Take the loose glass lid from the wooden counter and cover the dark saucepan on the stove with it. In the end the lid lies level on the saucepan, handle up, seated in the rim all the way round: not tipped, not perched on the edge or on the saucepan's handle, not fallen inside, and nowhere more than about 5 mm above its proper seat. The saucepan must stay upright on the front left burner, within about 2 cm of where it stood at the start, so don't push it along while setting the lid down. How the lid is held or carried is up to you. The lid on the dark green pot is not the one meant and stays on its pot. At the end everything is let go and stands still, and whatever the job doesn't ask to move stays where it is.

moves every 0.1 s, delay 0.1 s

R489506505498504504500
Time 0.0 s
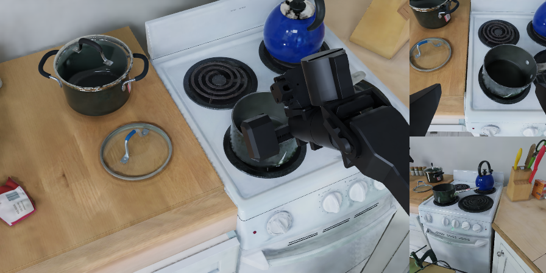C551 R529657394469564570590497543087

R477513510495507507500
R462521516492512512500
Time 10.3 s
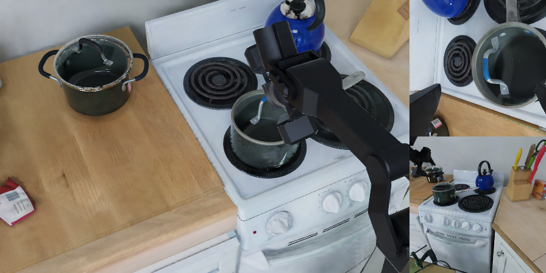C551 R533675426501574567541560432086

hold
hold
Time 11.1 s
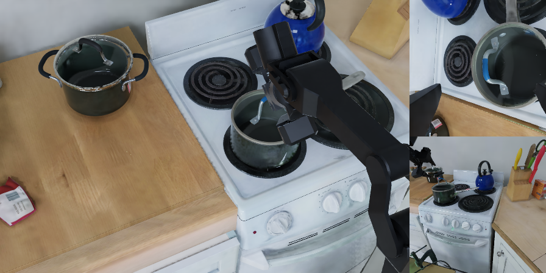C551 R533676426502574567541560432086

hold
hold
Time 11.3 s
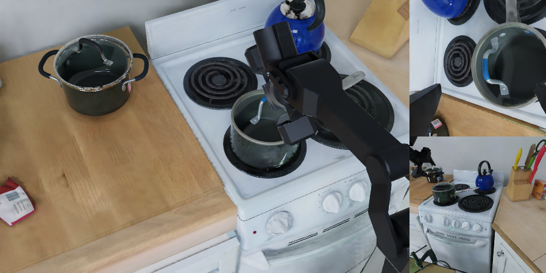C551 R533676426502574567541560432086

hold
hold
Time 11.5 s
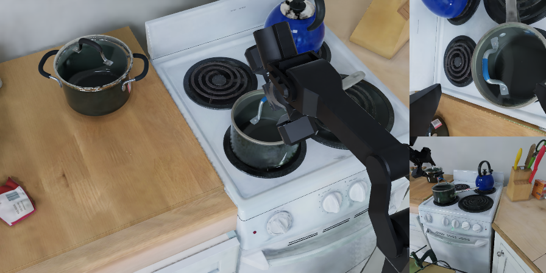C551 R533676426502574567541560432086

done
